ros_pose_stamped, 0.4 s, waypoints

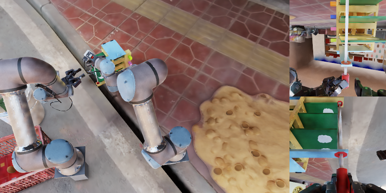R 624 148 489, 74 35 -57, -43 90 0, 22. L 569 232 427, 43 -87 25, 90 45 0, 52. Camera -335 -2 1546, 51 -13 -85, -14 -99 6
right_pose: {position: {x: 0.6236, y: 0.1480, z: 0.4895}, orientation: {x: -0.195, y: 0.865, z: 0.103, w: 0.450}}
right_gripper: {position: 0.0223}
left_pose: {position: {x: 0.5691, y: 0.2318, z: 0.4272}, orientation: {x: 0.324, y: 0.521, z: -0.415, w: 0.672}}
left_gripper: {position: 0.0523}

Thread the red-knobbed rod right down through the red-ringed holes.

right_pose: {position: {x: 0.6241, y: 0.1480, z: 0.4716}, orientation: {x: -0.196, y: 0.866, z: 0.104, w: 0.448}}
right_gripper: {position: 0.0000}
left_pose: {position: {x: 0.5690, y: 0.2326, z: 0.4277}, orientation: {x: 0.322, y: 0.522, z: -0.420, w: 0.669}}
left_gripper: {position: 0.0522}
